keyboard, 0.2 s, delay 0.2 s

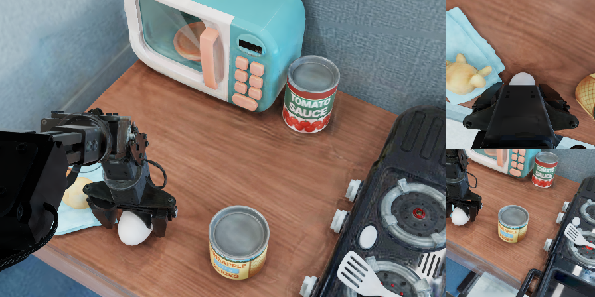R -101 564 315, 1 100 2, 98 -1 -18, 50. Camera 590, 0 80 59, 100 0 0

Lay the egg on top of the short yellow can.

> x42
